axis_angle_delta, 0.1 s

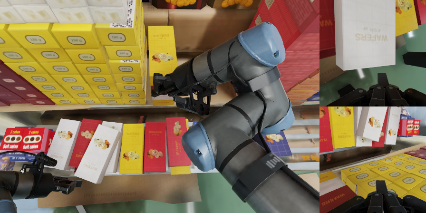R 517 2 287, 12 62 -77, 0 78 63, 1. L 273 303 28, 0 -52 -85, -30 -81 50, 0. Camera 274 2 751, 39 -2 -92, -3 -100 1

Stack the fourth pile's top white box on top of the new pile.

right position: 0.7 1.6 -1.7; rotation: -0.27 0.19 -0.94 1.3; gripper: 0.0
left position: 0.0 0.0 0.0
